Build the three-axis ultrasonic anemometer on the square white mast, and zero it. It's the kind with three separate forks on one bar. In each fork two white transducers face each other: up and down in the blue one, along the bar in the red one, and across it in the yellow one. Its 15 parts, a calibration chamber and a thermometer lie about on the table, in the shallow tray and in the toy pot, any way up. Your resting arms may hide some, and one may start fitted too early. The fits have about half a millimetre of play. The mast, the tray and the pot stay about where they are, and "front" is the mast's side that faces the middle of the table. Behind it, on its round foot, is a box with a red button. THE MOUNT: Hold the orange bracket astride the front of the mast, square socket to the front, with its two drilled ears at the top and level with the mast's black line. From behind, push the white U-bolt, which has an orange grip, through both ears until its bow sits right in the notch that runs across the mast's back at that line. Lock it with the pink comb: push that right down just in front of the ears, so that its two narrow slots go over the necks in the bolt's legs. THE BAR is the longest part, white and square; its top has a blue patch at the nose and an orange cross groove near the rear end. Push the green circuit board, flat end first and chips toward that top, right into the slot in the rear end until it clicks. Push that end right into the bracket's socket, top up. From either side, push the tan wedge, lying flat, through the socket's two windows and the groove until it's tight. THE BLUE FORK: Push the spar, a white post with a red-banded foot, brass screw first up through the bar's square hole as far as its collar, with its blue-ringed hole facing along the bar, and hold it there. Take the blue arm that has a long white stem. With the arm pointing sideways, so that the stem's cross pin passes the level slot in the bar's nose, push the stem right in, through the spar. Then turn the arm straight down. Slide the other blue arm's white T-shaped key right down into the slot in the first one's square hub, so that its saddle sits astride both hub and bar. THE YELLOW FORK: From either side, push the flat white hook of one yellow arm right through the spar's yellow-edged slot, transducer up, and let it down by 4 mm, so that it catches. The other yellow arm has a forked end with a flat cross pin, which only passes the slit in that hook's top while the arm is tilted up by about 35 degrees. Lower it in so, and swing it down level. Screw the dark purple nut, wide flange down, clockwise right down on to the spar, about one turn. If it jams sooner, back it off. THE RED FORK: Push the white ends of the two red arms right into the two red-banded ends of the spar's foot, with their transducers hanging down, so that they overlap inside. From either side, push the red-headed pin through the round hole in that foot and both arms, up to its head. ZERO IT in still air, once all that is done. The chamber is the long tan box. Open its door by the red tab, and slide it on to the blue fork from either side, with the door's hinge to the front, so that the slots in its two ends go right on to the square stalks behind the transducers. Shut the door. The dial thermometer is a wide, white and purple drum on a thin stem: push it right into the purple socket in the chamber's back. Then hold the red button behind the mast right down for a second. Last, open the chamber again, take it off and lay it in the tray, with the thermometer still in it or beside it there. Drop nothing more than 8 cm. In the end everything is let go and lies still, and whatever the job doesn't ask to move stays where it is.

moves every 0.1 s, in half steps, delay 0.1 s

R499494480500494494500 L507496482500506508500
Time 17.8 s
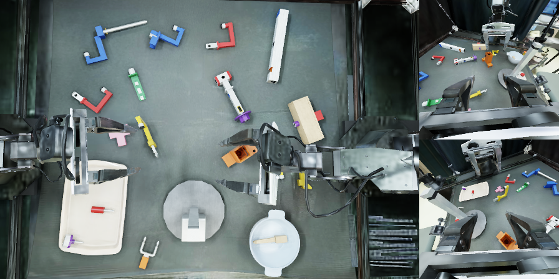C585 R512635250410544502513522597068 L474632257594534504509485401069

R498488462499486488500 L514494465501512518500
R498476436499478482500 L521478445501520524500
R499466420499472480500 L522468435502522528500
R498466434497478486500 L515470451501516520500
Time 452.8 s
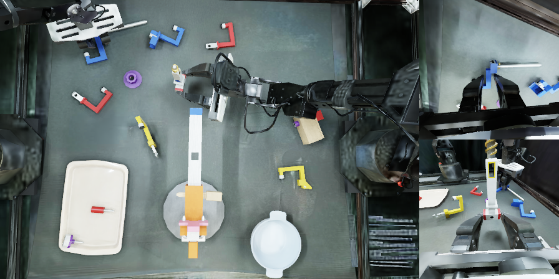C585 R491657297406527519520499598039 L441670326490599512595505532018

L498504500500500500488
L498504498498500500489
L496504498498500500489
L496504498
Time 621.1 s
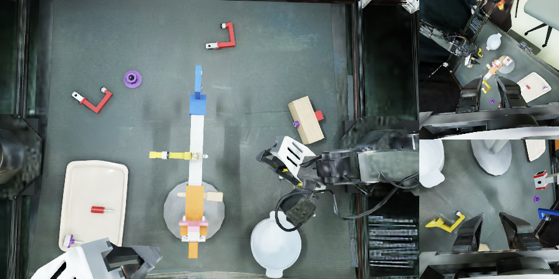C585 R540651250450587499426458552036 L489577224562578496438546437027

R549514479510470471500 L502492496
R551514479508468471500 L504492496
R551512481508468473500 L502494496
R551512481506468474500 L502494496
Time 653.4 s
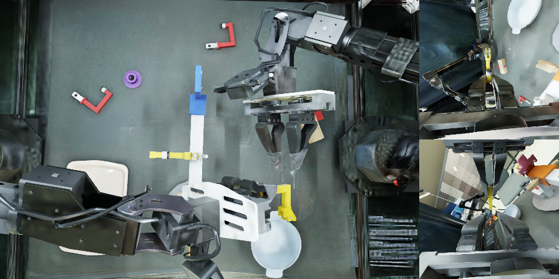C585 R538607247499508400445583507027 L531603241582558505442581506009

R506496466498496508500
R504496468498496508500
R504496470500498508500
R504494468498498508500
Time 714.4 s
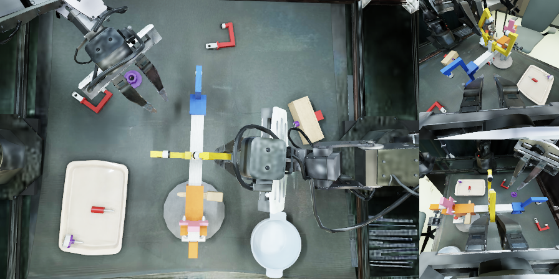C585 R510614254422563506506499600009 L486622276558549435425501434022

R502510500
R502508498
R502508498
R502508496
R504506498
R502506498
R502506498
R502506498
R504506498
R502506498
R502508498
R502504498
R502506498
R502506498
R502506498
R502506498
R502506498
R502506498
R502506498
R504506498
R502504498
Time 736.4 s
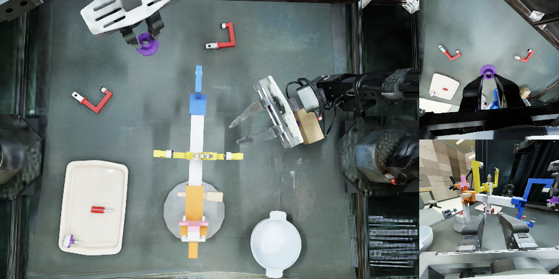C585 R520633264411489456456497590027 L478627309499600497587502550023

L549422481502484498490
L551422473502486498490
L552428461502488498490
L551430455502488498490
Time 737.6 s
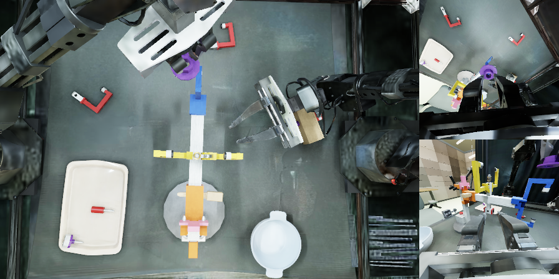C585 R520633264411489456456497590027 L498603289499600497576503565023

L511486449
L510486439
L512486431
L512486423502498498490
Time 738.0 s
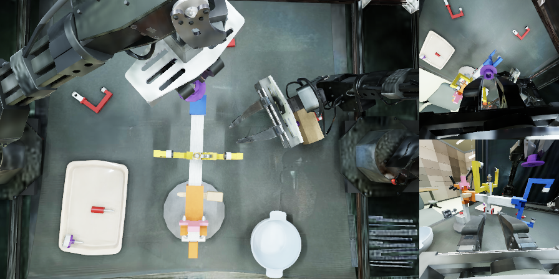C585 R520633264411489456456497590027 L500602280498600496575504566023

L509486415
L505486422
L502484436
L497482456
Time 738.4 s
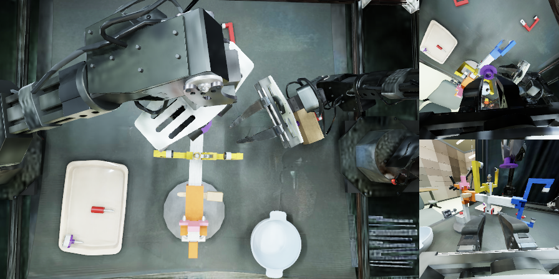C585 R520633264411489456456497590027 L503603266497600496575504566023

L496480464
L496478470
L494478468
L494480472
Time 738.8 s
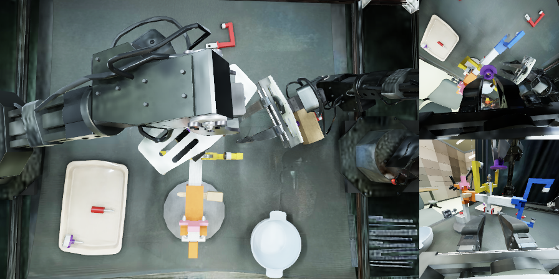C585 R520633264411489456456497590027 L503603260497600497575505566023

L495478476
L495476480
L493474480500498494490
L495474480500498494490
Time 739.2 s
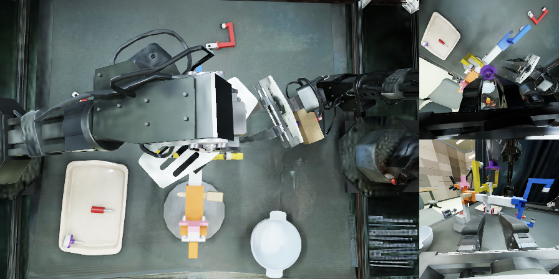C585 R520633264411489456456497590027 L503604257496600497575505566023

L495476480500498494490
L495478482502500494490
L493476486502500494490
L492476492
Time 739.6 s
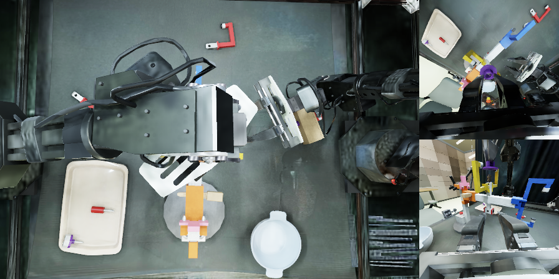C585 R520633264411489456456497590027 L503603254496600496574505567023

L492476496
L492476496
L494476496
L494476496
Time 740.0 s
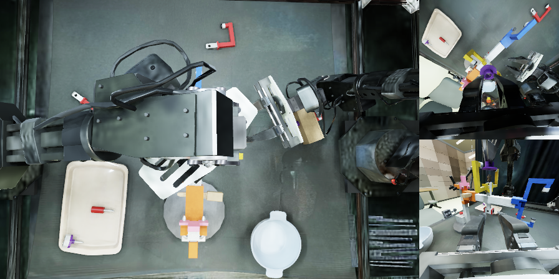C585 R520633264411489456456497590027 L503604254496600496574505567023

L494476496
L494476496502500494490
L496478498502500494490
L494476496502500494490
L494476496
L494476496
L494478496
L494478498
L494476496
L494476498
L494476496
L494478496
L494478498
L494478496
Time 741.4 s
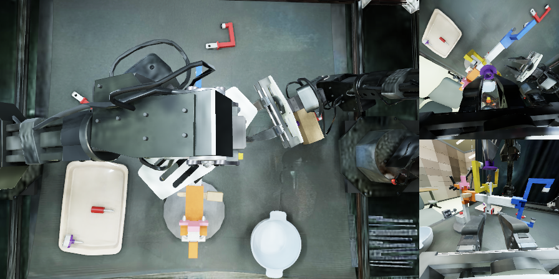C585 R520633264411489456456497590027 L503603254497600496574505567023

L494476496
L492476498
L494476496
L494476498
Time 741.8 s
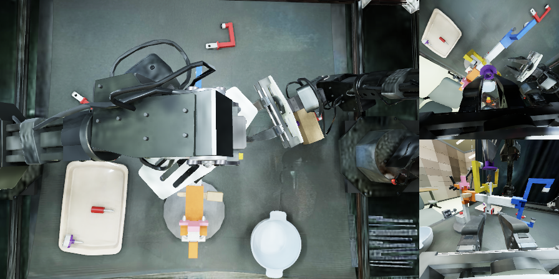C585 R520633264411489456456497590027 L503603254497600496574505567023

L494476496
L494478496
L494478498
L494476496
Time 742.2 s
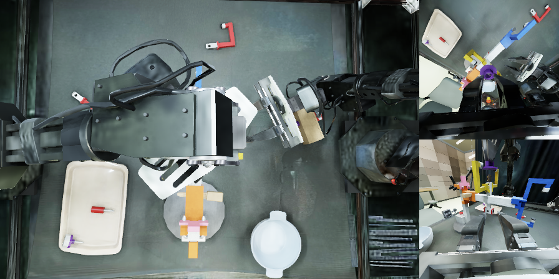C585 R520633264411489456456497590027 L503603254497600496574505567023

L492476496
L494476496
L494476496
L494478496
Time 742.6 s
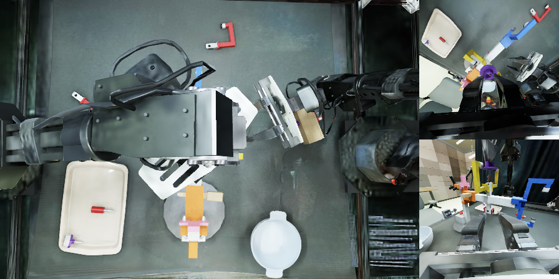C585 R520633264411489456456497590027 L503603254497600496574505567023

L494476498
L492480498
L492480494502500494490
L492480494502500494490
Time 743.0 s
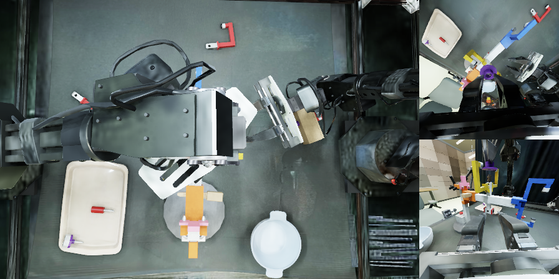C585 R520633264411489456456497590027 L503604254496600496574505567023

L490480497502500494490
L490482495502500494490
L492482494504500492490
L492482494504500492490
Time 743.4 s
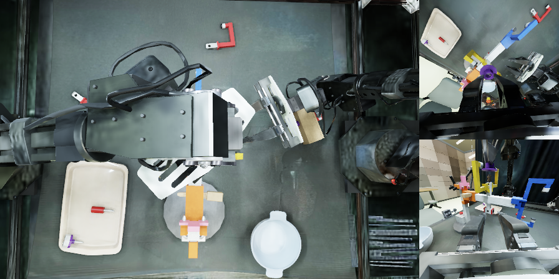C585 R520633264411489456456497590027 L503604254497600496574504567023

L490482495502500494490
L492480494
L492480496
L494480494
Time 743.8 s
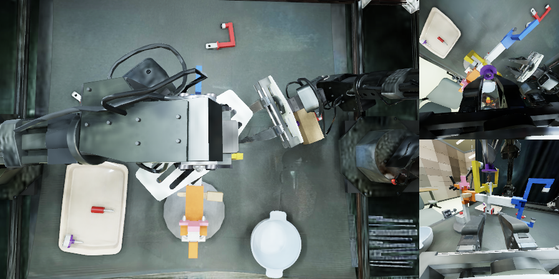C585 R520633264411489456456497590027 L502605254498600497574503567023

L494478494
L494476494502500494490
L494478494
L494478494
L492478496
L492480496
L492478496
L492476498
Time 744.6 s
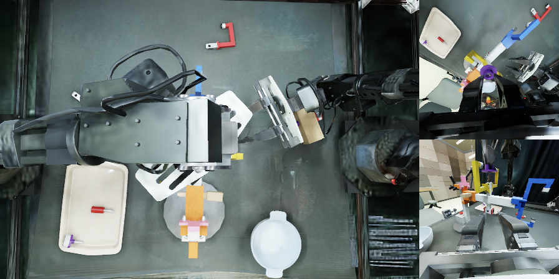C585 R520633264411489456456497590027 L502605253498600497574503567023

L494478496
L494476496
L494480496
L494484496
L494484498
L494486496
L492486496
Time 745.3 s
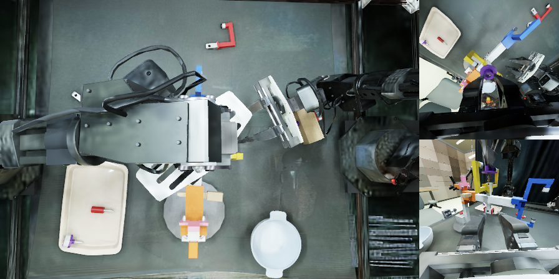C585 R520633264411489456456497590027 L502606253498600497574504567023

L492486496
L492486496
L494486496
L494484498
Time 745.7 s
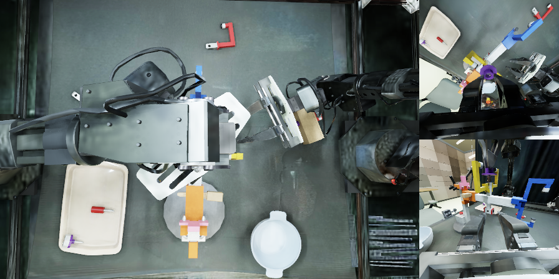C585 R520633264411489456456497590027 L502607253498600497574503567023

L494480496
L494478496
L494478496
L492478496
L494478496
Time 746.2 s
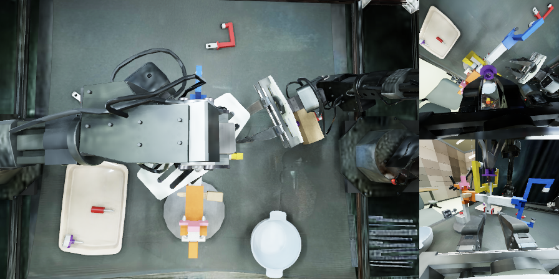C585 R520633264411489456456497590027 L502608253498600497574504567023

L494478496
L494476496
L494478496
L494478496
L496480496
L494480496
L494478496
L494478496
L494482496
L494484498
L494488496
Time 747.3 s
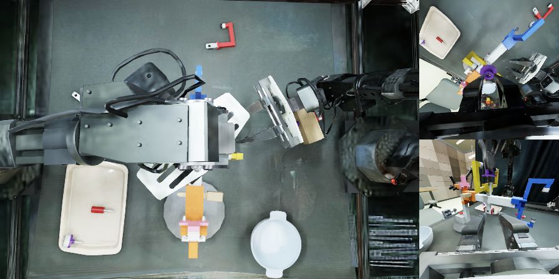C585 R520633264411489456456497590027 L502608253498600497574504567023

L494488496
L494488496
L496486498502500496490
L496484496502502498490
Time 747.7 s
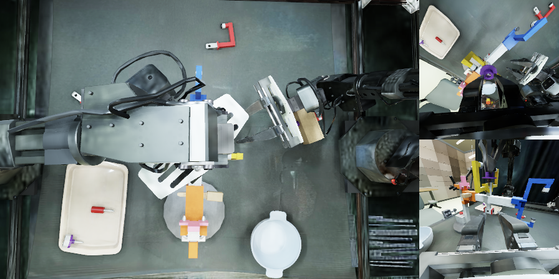C585 R520633264411489456456497590027 L502610253498600497574504567023

L496486498
L498490498502500500490
L502492498
L502492498502544498490
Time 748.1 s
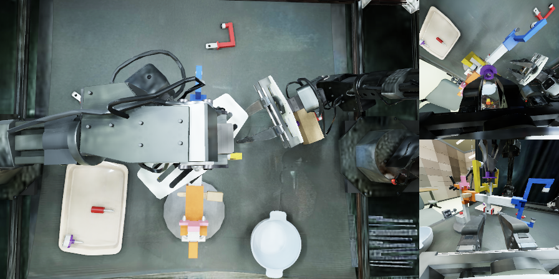C585 R520633264411489456456497590027 L502609253497600497574504567023

L502494498502588498490
L500492498502612496490
L500490500500616496490
L502492498502574496490
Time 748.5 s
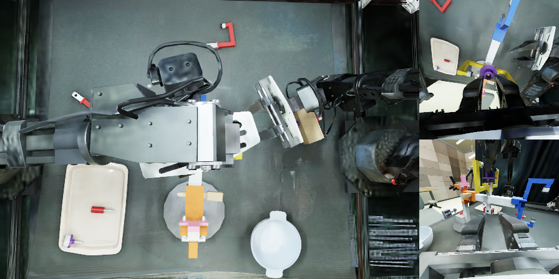C585 R520633264411489456456497590027 L502610253497600498598504520023

L502494496502530498490
L500492498502548496490
L502492498500588496490
L502492498500612496490
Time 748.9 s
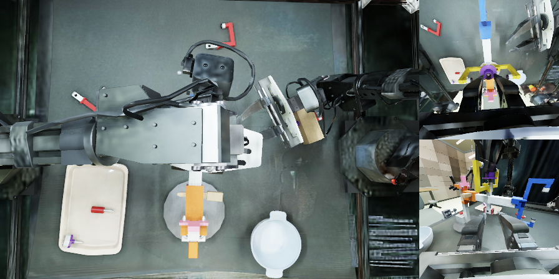C585 R520633264411489456456497590027 L502610253497600498598503481023

L502492498500616496490
L502492496502574496490
L500492498502530496490
L502492498502548496490
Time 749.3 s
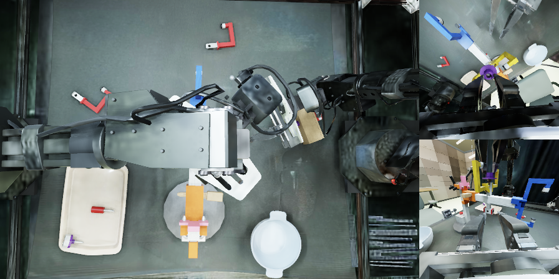C585 R520633264411489456456497590027 L501610253496600498572501430023

L502492498500588496490
L500492496500612496490
L502492496500616494490
L502492496500574496490
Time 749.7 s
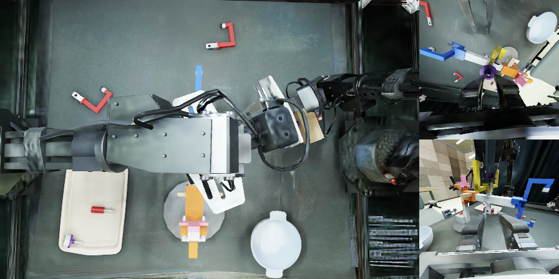C585 R520633264411489456456497590027 L501610254496600498525499403023

L500492498502530496490
L500492498502550496490
L500490498500588496490
L500490498500612496490
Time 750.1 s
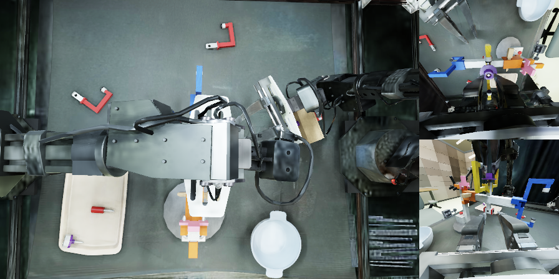C585 R520633264411489456456497590027 L501610254497600498486498401023

L498490496500616496490
L498490498500572496490
L500490496500530496490
L498490496500550496490
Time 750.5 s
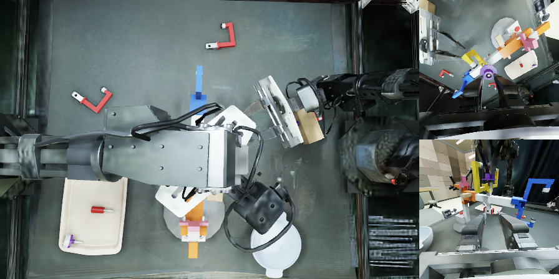C585 R520633264411489456456497590027 L501611254496600499435496424023

L498490496500590494490
L498490496498612494490
L498490496498616496490
L498488498500572496490
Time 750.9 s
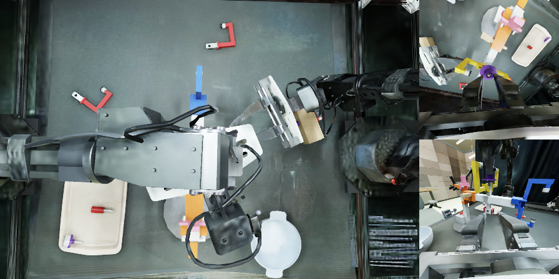C585 R520633264411489456456497590027 L502611254497600498404496471023

L498490498500528496490
L498488498500550496490
L498488498500590496490
L498488498500612496490
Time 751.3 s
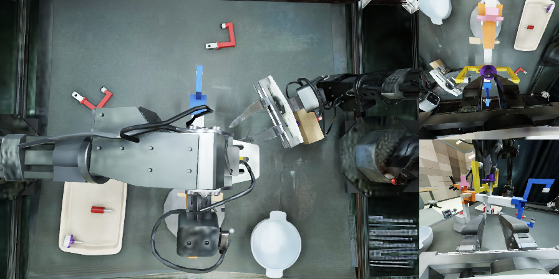C585 R520633264411489456456497590027 L502611254497600498400497509023

L496488496498616496490
L496490498498572496490
L498490498500528496490
L498490498498550496490
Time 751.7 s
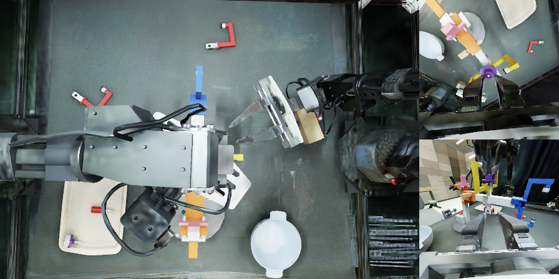C585 R520633264411489456456497590027 L502611254496600499422498562023

L496490498498590496490
L498488500498612496490
L498488500498614496490
L496490498500572496490
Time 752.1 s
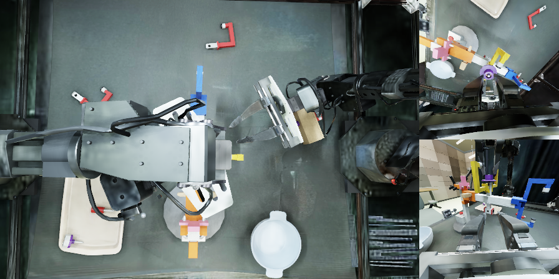C585 R520633264411489456456497590027 L502611254497600499466500594023

L496490500500528496490
L496488500
L496490500
L496490498
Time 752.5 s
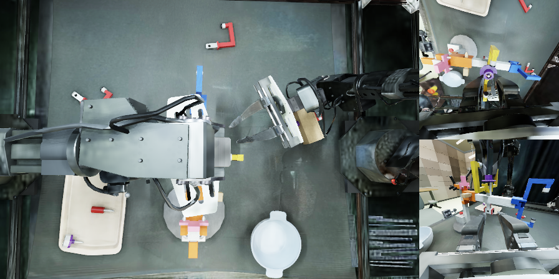C585 R520633264411489456456497590027 L502611254497600499487501599023

L496488500
L496488500
L496490498
L496490500
L496488500
L496490498
L496488500
L496490500
L496488500
L496490498
L496488500
L496488500
L496488498
L496488498500502498514
L496488500500500498511
L498488500500500498509
L496490500
L498490500
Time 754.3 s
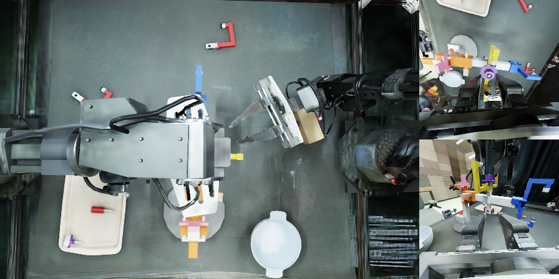C585 R520633264411489456456497590027 L502611253497600499487501599033

L498490500
L498482500
L498476500
L500470500
L500474500
L500478500500456498500
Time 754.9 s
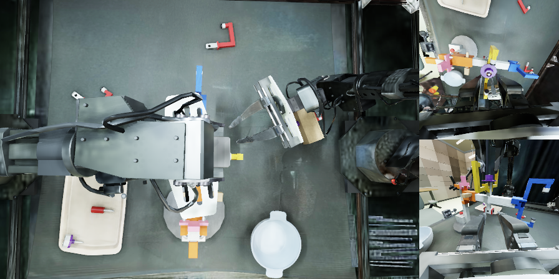C585 R520633264411489456456497590027 L502609253497600499487501599033

L500486500502410498500
L500492498502386498500
L502492498502382500500
L502492494502382498500
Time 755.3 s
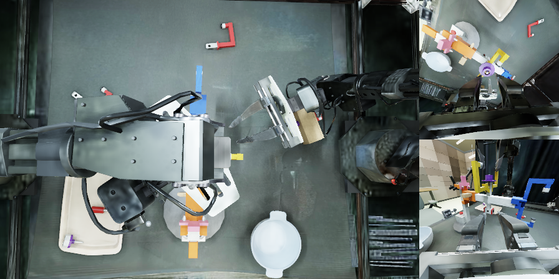C585 R520633264411489456456497590027 L502608255497600499437499577033

L502492492502382498500
L502492492502382498500
L502492494502380498500
L500490494500380498500
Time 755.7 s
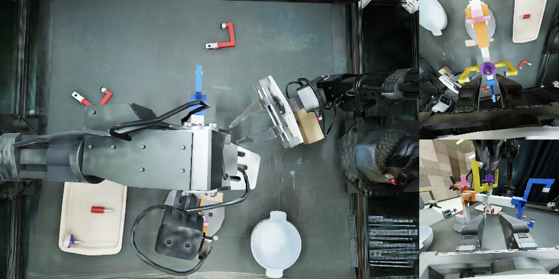C585 R520633264411489456456497590027 L502608255497600499401497510033

L502490492500382498500
L502490496502382498500
L502490496502382498500
L502490498502380498500
